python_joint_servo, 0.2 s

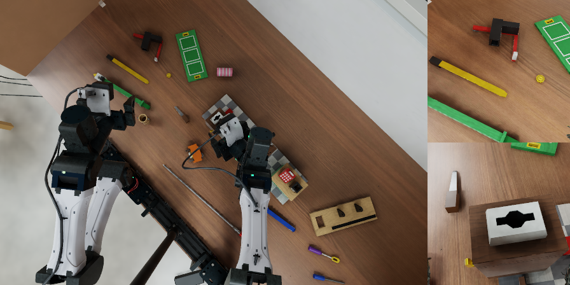R joints 37 114 76 -10 -35 -27, 337 131 122, 9 79 -61, 98 -17 -8, 79. L joints 39 29 37 -42 0 1, 176 388 226, 64 53 -56, 63 -78 -1, 93. Camera 236 56 911, 7 8 -99, 72 -69 -1
right.servo_j([0.644, 1.982, 1.321, -0.177, -0.602, -0.466])
right.gripper.move(0.079)
left.servo_j([0.674, 0.498, 0.640, -0.728, 0.006, 0.009])
left.gripper.move(0.093)

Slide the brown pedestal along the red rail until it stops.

right.servo_j([0.740, 1.892, 1.312, -0.277, -0.282, -0.148])
right.gripper.move(0.080)
left.servo_j([0.676, 0.488, 0.626, -0.727, 0.008, 0.016])
